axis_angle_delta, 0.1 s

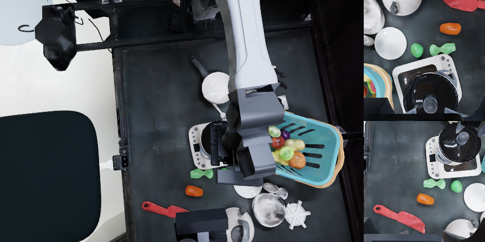R -104 -177 179, 2 44 -90, 100 -3 1, 56. L 2 29 144, -7 -33 -94, -98 20 0, 48. Camera -119 31 704, 1 11 -99, 99 -14 0

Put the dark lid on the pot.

right position: 0.0 0.0 0.0; gripper: 5.5
left position: -0.6 4.6 6.4; rotation: -0.99 0.16 0.00 4.6; gripper: 4.8
